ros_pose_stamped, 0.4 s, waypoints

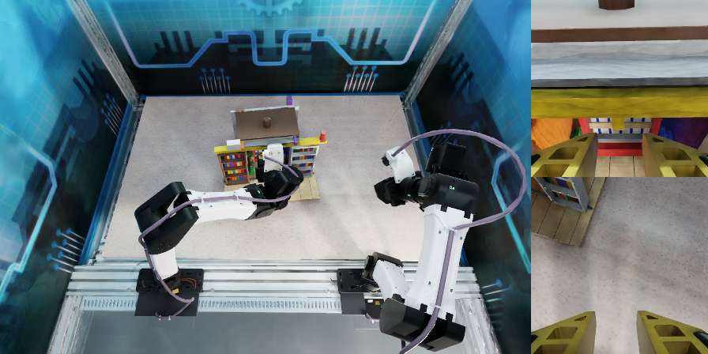R 200 -305 252, 52 24 -82, 42 -91 0, 23. L 347 -2 178, 97 11 -23, 11 -99 -1, 27. Camera -152 -7 942, 48 2 -88, 0 -100 -2
right_pose: {position: {x: 0.1999, y: -0.3052, z: 0.2521}, orientation: {x: -0.932, y: -0.204, z: -0.294, w: 0.063}}
right_gripper: {position: 0.0232}
left_pose: {position: {x: 0.3473, y: -0.0019, z: 0.1785}, orientation: {x: -0.782, y: -0.040, z: -0.620, w: 0.039}}
left_gripper: {position: 0.0269}

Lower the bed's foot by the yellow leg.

right_pose: {position: {x: 0.1997, y: -0.3051, z: 0.2519}, orientation: {x: -0.932, y: -0.204, z: -0.293, w: 0.063}}
right_gripper: {position: 0.0233}
left_pose: {position: {x: 0.3841, y: 0.0028, z: 0.1698}, orientation: {x: -0.816, y: -0.037, z: -0.576, w: 0.033}}
left_gripper: {position: 0.0279}
